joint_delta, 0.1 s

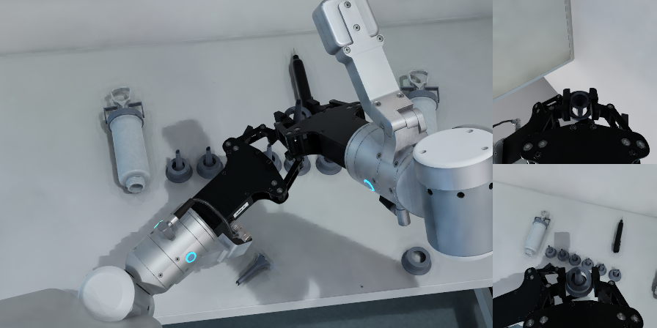R joints 62 30 -56 -103 96 46 -53, 571 -29 255, 78 34 -53, 41 -91 0, 31. L joints -80 30 121 -79 100 51 -7, 572 -20 219, 61 -75 25, 77 64 6, 21. Camera 110 57 802, 59 -4 -81, -6 -100 0

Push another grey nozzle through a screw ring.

R500500500500500500500491 L500501499500501499500479
